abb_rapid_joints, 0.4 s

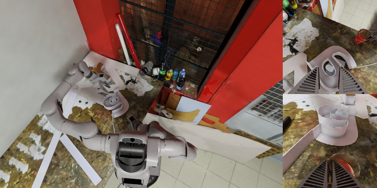R joints -69 -35 -52 -144 60 -68 -48, 298 89 135, 45 46 -77, 74 -68 3, 8. L joints -2 76 75 -99 -23 23 -78, 501 265 291, 2 -42 -91, -100 -4 0, 49. Camera -183 -50 1529, 47 3 -88, 7 -100 1
T_ROB_R: MoveAbsJ [-69.3,-35.1,-51.6,-143.6,60.3,-67.7,-48.2], vmax, fine, tool0;
T_ROB_R: g_MoveTo 8.4;
T_ROB_L: MoveAbsJ [-2.4,75.5,74.5,-98.7,-23.2,22.6,-77.8], vmax, fine, tool0;
T_ROB_L: g_MoveTo 49.0;

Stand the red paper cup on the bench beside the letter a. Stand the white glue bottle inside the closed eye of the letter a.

T_ROB_R: MoveAbsJ [-69.1,-35.2,-51.7,-143.5,60.5,-67.6,-48.3], vmax, fine, tool0;
T_ROB_R: g_MoveTo 24.2;
T_ROB_L: MoveAbsJ [-2.8,75.6,75.0,-98.7,-23.4,22.6,-77.4], vmax, fine, tool0;
T_ROB_L: g_MoveTo 50.4;
